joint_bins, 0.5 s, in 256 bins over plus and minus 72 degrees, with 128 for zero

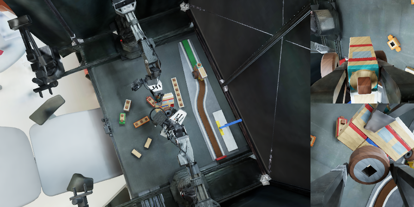R joints -4 -19 23 3 42 -41, 20 -63 260, 1 68 -73, 81 43 41, 51. L joints 4 -9 19 -18 35 108, -1 5 248, -14 -72 -68, 1 68 -73, 31. Camera -107 -197 1349, 8 18 -98, 93 -37 1

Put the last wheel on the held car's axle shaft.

128 130 128 128 126 128 42 128 128 128 128 128 128 0
